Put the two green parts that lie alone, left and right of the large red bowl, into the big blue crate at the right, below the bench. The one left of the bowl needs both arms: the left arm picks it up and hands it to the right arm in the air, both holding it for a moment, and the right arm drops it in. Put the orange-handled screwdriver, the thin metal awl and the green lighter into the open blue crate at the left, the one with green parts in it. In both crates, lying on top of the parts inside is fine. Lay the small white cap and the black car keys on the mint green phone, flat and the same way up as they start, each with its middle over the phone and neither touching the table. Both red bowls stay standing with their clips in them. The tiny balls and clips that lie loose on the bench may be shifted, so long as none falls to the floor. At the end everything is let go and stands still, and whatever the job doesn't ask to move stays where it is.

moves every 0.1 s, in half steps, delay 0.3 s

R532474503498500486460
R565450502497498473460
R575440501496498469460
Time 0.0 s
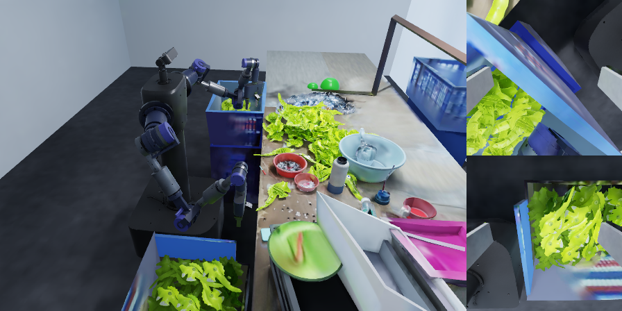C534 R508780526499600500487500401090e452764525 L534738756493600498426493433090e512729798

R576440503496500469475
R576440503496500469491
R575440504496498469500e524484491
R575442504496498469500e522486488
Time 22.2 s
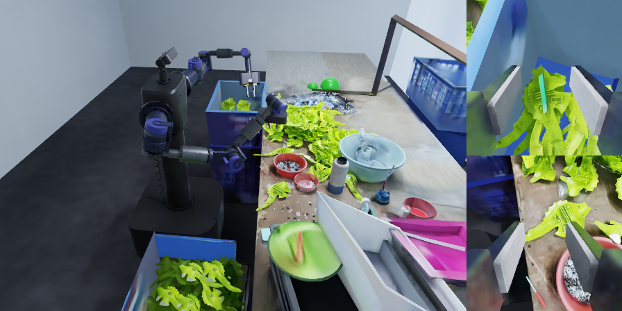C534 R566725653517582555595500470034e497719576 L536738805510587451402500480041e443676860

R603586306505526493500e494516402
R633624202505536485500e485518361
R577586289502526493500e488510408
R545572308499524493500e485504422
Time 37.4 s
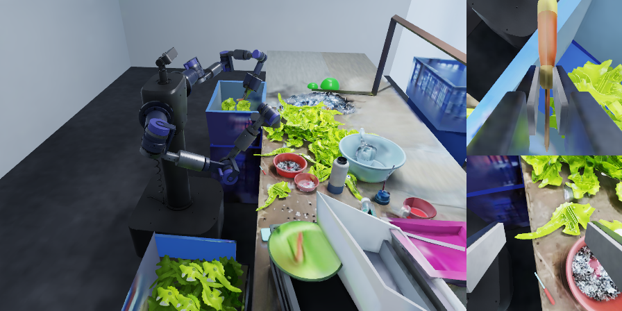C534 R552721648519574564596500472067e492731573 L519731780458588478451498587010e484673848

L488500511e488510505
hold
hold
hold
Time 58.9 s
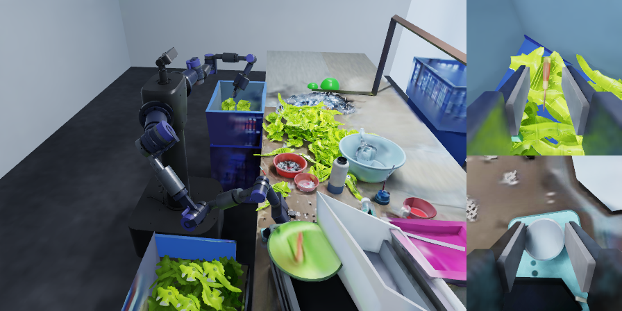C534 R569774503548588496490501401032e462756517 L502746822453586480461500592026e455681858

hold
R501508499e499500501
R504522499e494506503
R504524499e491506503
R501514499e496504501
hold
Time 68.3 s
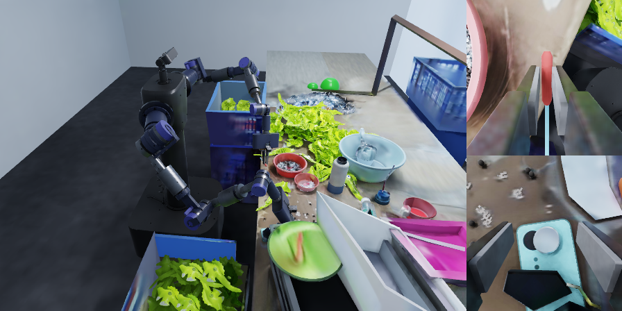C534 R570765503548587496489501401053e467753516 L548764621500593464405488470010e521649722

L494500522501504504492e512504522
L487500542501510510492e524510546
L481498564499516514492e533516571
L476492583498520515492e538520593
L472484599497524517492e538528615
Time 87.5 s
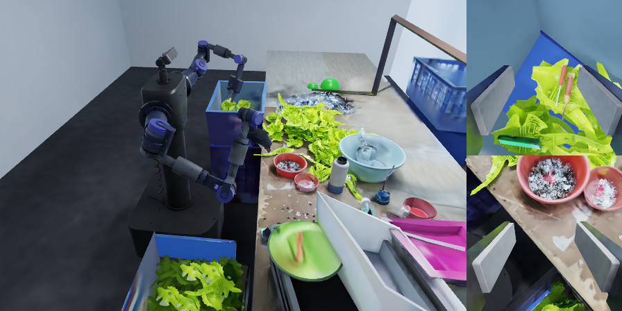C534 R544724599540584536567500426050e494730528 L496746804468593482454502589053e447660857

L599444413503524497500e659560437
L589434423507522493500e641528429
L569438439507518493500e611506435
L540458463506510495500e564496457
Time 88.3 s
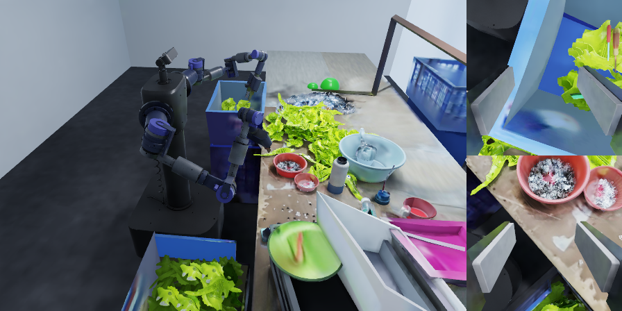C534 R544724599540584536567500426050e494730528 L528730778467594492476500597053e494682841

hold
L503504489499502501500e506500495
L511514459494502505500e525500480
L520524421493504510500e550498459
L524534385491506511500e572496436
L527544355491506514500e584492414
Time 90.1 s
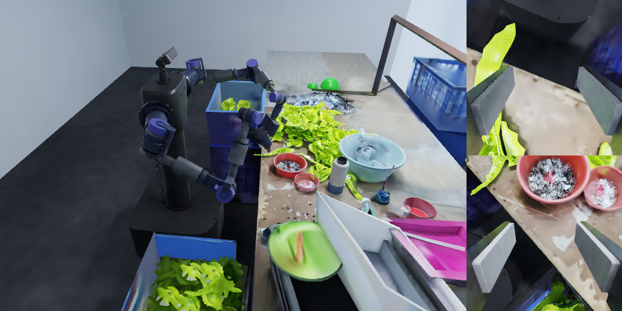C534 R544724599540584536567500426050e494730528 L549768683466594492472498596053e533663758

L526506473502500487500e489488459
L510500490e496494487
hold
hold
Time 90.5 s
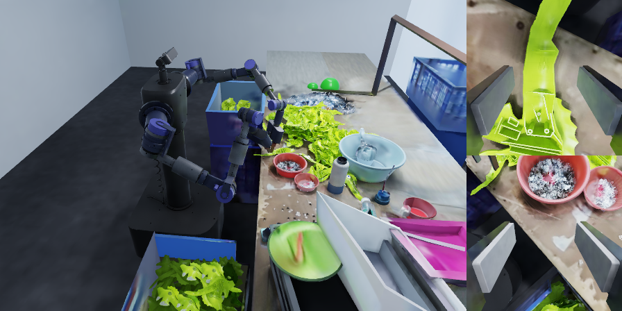C534 R544724599540584536567500426050e494730528 L560772670482598495470499595053e529658739

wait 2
L499520499e502512496
L500554500e503534489
L499560501e503538489
L496532501e502520493
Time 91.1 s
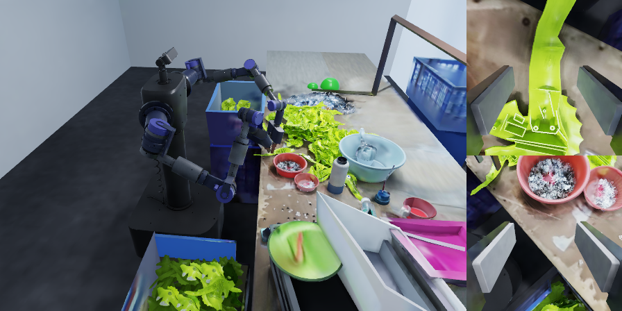C534 R544724599540584536567500426050e494730528 L561773669484599495470500595053e529658737

L499508501
hold
hold
hold
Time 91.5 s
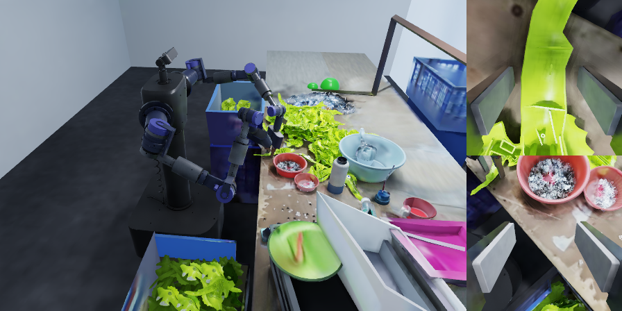C534 R544724599540584536567500426050e494730528 L560781669483598495469500595053e529663736

L500500500500500500460
L500500500500500500460
L500500500500500500465
L500500500500500500465
L500500500500500500465
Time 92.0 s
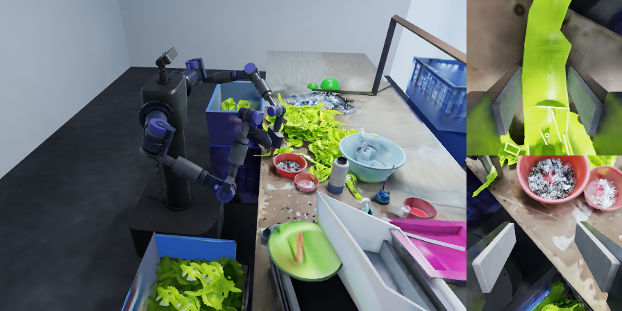C534 R544724599540584536567500426050e494730528 L561781669483598495469500595036e529663736

L500490500
L500482500
L500466500
L500452500
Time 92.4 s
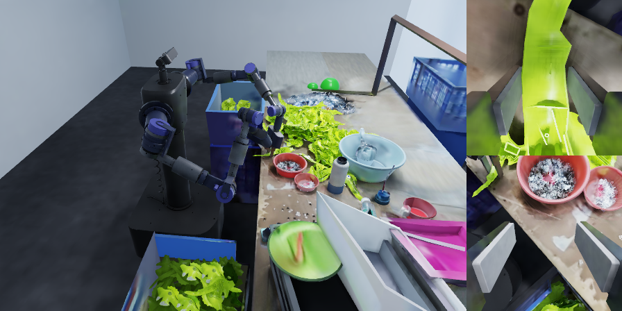C534 R544724599540584536567500426050e494730528 L561781669483598495469500595036e529662736

L501434499
L501422499
L501418499
L501418499
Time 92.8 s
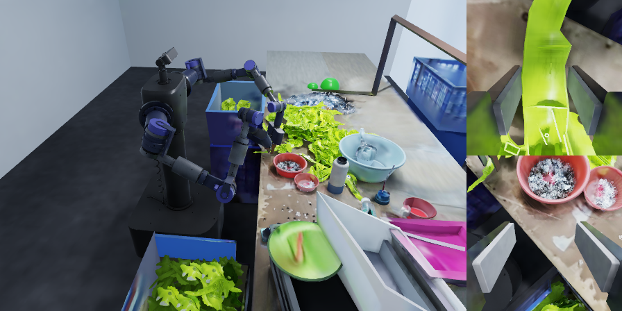C534 R544724599540584536567500426050e494730528 L561773669484599495470500595036e529657737

L502442485500484500490
L500464470500468500490
L498472466500464500490
L500472467500464500490
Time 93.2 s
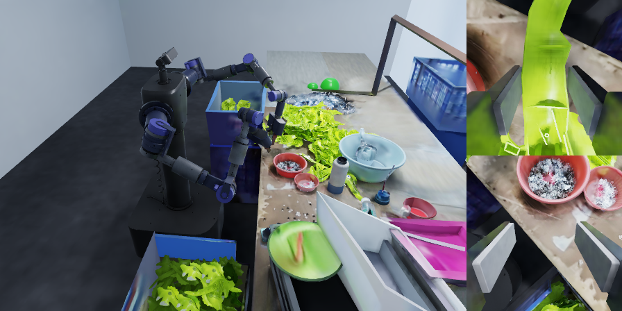C534 R544724599540584536567500426050e494730528 L561756668484599495467500594036e527648739

L498472466500464500490
L498472466500464500490
L497472467500464500490
L497472467500464500490
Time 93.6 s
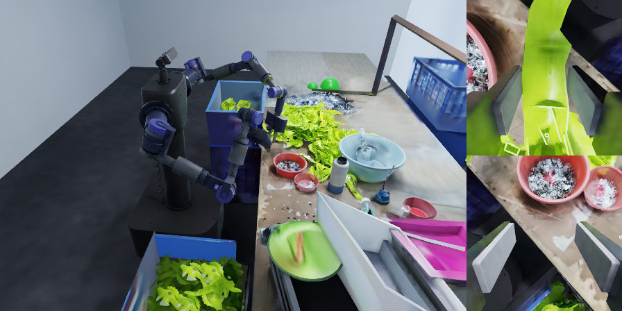C534 R544724599540584536567500426050e494730528 L560750662485598491442499582036e525644736

L498472466499464499490
L500472467499464499490
L501472466501464499490e492492488
L498472466501464499490e493498487
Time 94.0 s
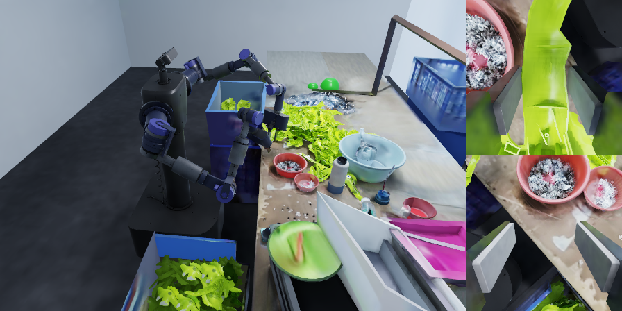C534 R544724599540584536567500426050e494730528 L560744654489598487421499562036e521639732

L497474467500466500490
L498474466500464500490
L499484482500480500490
L499496496
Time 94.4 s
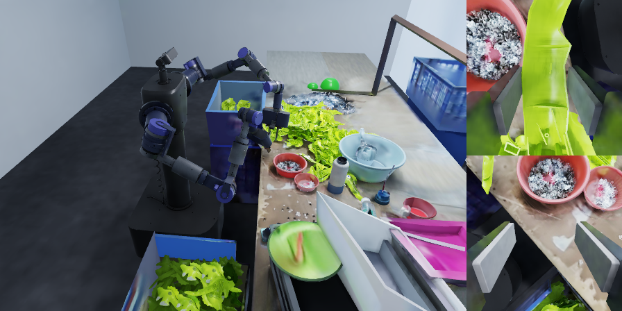C534 R544724599540584536567500426050e494730528 L560738647493599484407500537036e519637729

hold
hold
R518500540504496496500e500510533
R552504629513486488500e496530605
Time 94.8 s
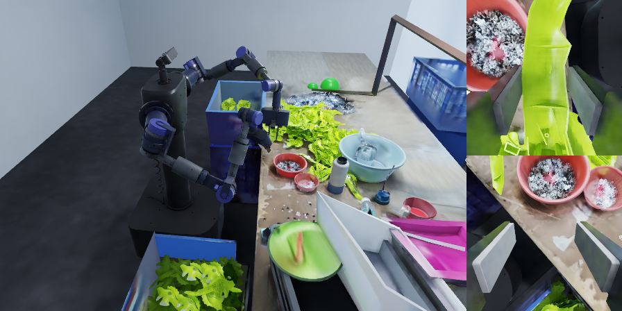C534 R544724599540584536567500426050e494731531 L559735643495599484403500525036e517635726

R565512691518480484500e484542656
R544512653512486489500e478530629
R509506571504492496500e488512560
R501502516
hold
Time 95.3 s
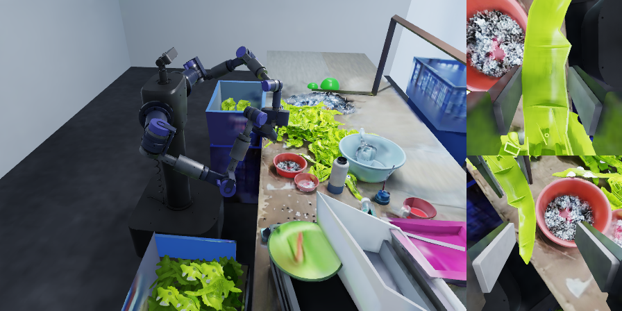C534 R554725625543577547574500433050e493736548 L559735644495599484403500525036e517635726

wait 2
L500478500
L501456501
L500456500
L501462499e502498511
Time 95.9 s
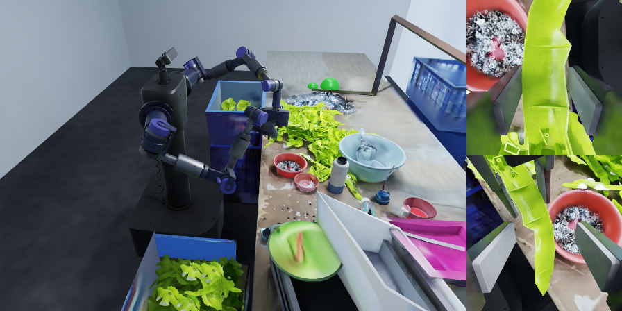C534 R555725631542576549576500435050e491737555 L559735644495599484403500525036e517634726

L501468499e507502513
L500476500
L500488500
hold
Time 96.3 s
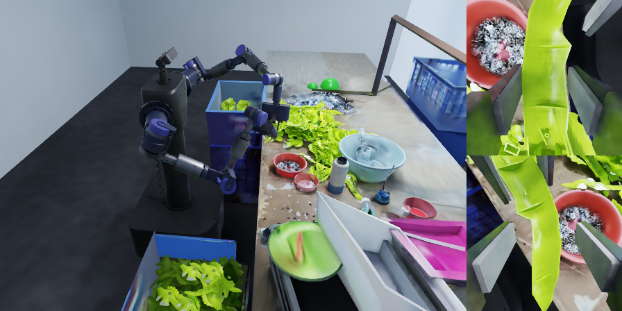C534 R555725631543576549576500435050e491737555 L559726643495598483403500525036e516632727

hold
hold
R500500500500500500460
R500498500500500500460
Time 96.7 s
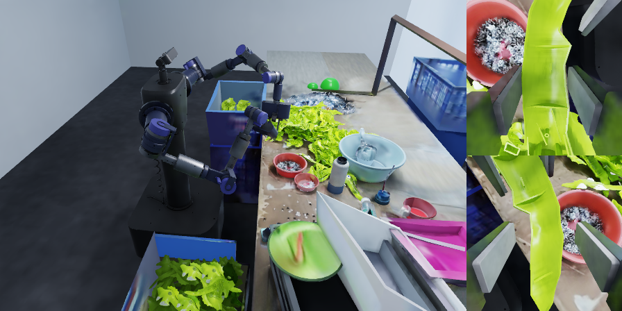C534 R555725631543576549576500435050e491737555 L560724643495599483403500525036e516632728

R500500500500500500468
R500500500500500500478
R500500500500500500478
R500500500500500500478
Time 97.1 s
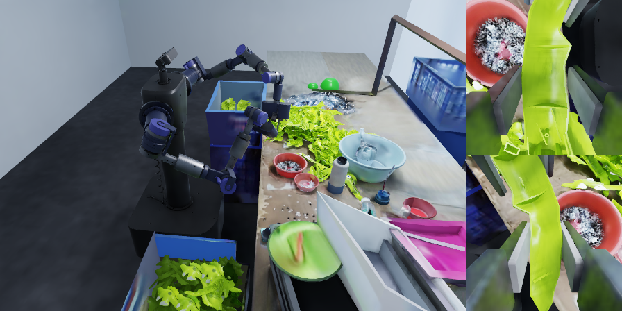C534 R555725631543576549576500435023e491737555 L559724643495599483403500525036e516632728

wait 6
L500500500500500500521
L500500500500500500521
L500500500500502500514
hold
hold
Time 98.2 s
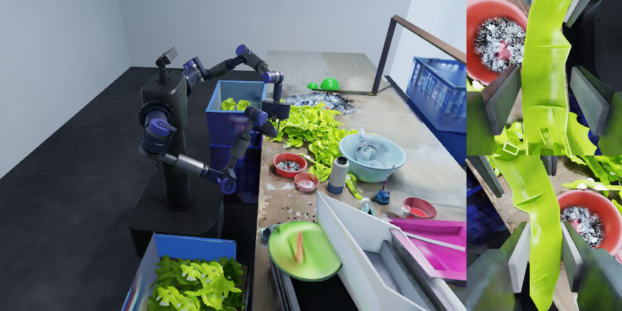C534 R555725631543576549576500435023e491737555 L560724643495599483403500525049e516632728

hold
L501476504
L503454509
L504432510
L504418513
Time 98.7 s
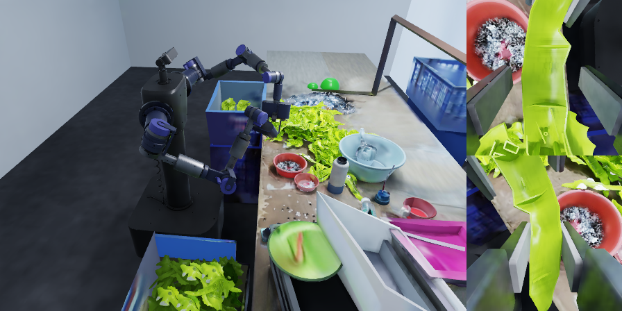C534 R555725631543576549576500435022e491737555 L560723644495599484403500525056e516632728

L503450509
L501488501
hold
hold
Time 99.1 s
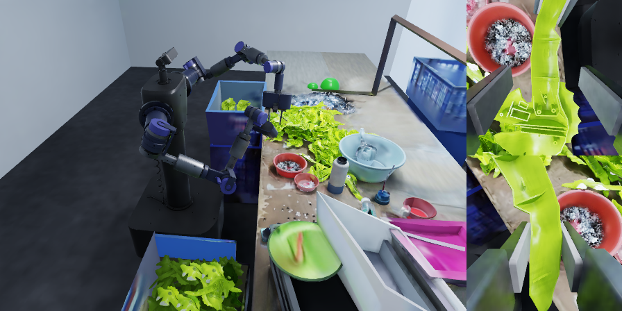C534 R555725631543576549576500435022e491737555 L561709646496599484403500525056e514628729

hold
R493506490499498501490e497504494
R474526466494488503490e490516474
R449550439488476505490e478530450
R424568409486466508490e466538428
R402576389483458508490e454544412
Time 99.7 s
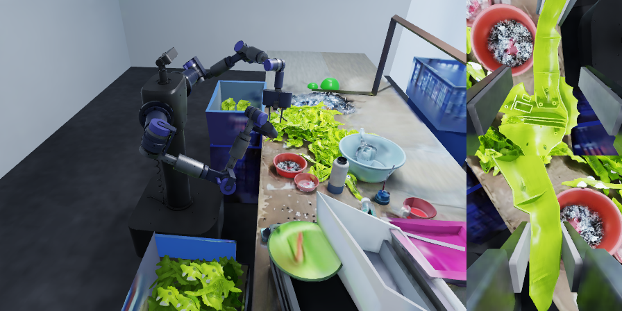C534 R554727629541577549577499436022e490738553 L561708646496599483403500525056e514627729

R386578377480452508490e444542402
R373576369480448508490e437538397
R368564369481446506490e433530398
R373552378483448505490e434522406
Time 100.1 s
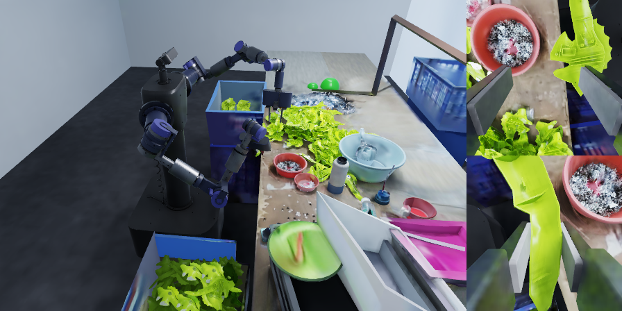C534 R536741609523584548592497462022e483746538 L561708646496599483403500525056e514627729

R388540394486454505490e442512420
R411528419488466505490e453508440
R447514451493480504490e473504465
R482504481499492501490e489500488
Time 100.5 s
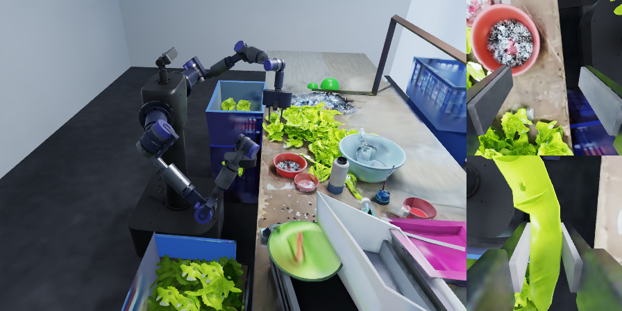C534 R508754583501591541600497502022e470752518 L561708646496599483403500525056e514627729

R497502497
hold
hold
hold
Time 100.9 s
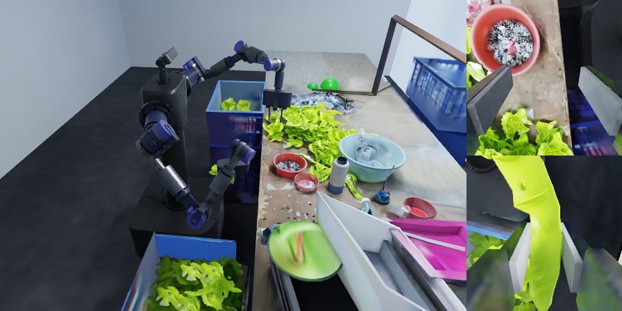C534 R499756574495593537599500515022e465752511 L561708646496599483403500525056e514627729

R500502503501498501490e497502500
R494510511508494506490e487506498
R488520522518490511490e472514493
R483528532528488515490e458520490
R482534539536486521490e447524487
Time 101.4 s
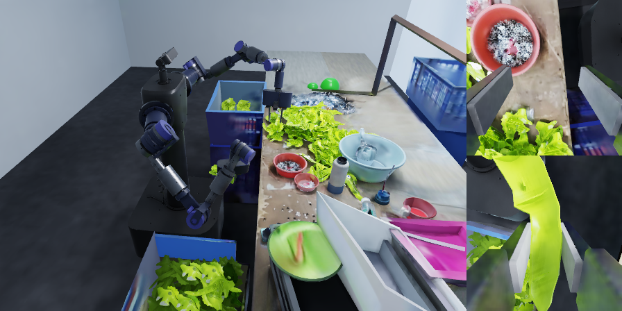C534 R498757574493592539599500517022e463753511 L561708646496599483403500525056e514627729

R483538540544490524490e437526485
R490540539551498523490e423526482
R497546532556506522490e413524480
R512554519557518521490e405522479
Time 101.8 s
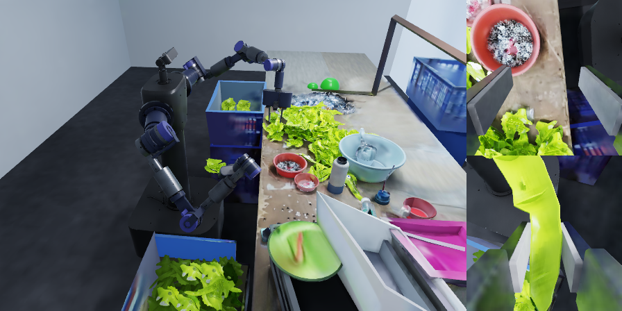C534 R495763582478579558596507528022e454757509 L561708646496599483403500525056e514627729

R528568495556532519490e398516478
R541588468549546517490e393510476
R548618434536558516490e391502476
R542654395523568516490e389496477
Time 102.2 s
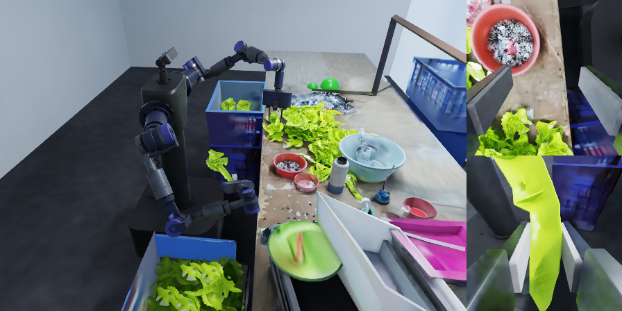C534 R497773588475543587597509524022e435762505 L561708646496599483403500525056e514627729

R525682354509574516490e392488478
R493706319494576517490e393480479
R453722287478574520490e399474479
R408720266465568524490e405470479
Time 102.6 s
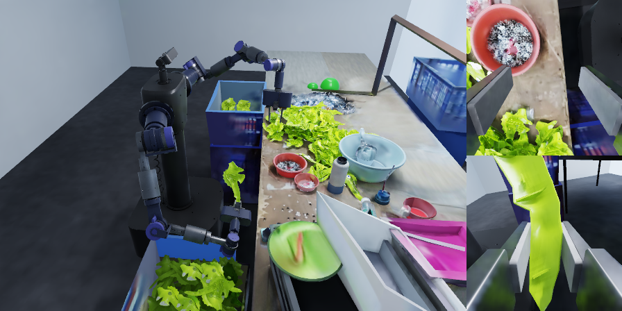C534 R508801570516519597597516481022e413762500 L561708646496599483403500525056e514627729

R365704257458560525490e413466483
R332674260455550528490e423464484
R316640275456542530490e434466485
R315606303458532528490e444468489
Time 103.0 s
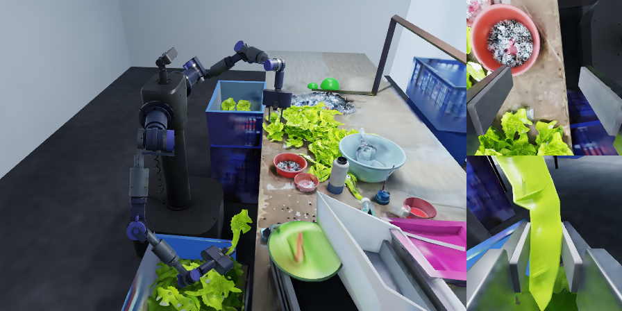C534 R495847524558540571570519431022e392757495 L561708646496599483403500525056e514627729

R335572340465524524490e456474491
R371542385475516517490e469480493
R426520435485508511490e483488497
R473508476496504504490e493496498
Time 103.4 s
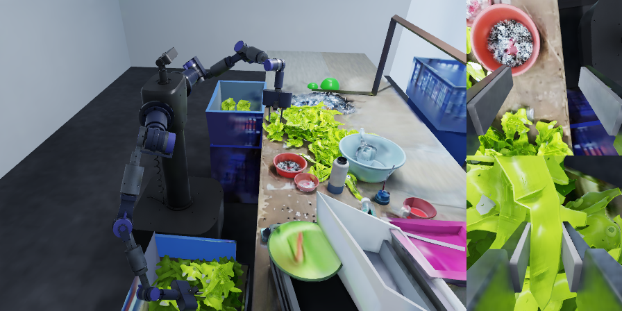C534 R458876478562570534545504411022e379750493 L561708646496599483403500525056e514627729

R494502497
hold
hold
hold
